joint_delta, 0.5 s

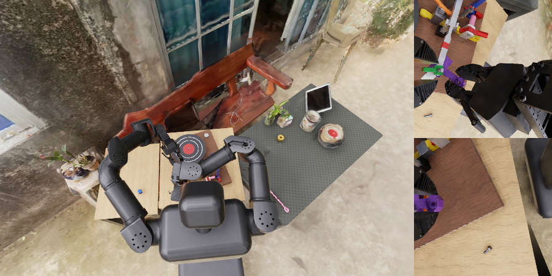R joints -97 -7 101 -121 10 38 86, 289 102 143, 18 -4 -98, 21 98 0, 22. L joints -119 31 -145 -81 60 -43 -80, 361 121 198, -59 -32 -74, -49 87 1, 22. Camera -93 -20 1300, 49 -3 -87, -9 -100 -2

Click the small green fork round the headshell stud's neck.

R495508503501484526494489 L500500500500500500500501
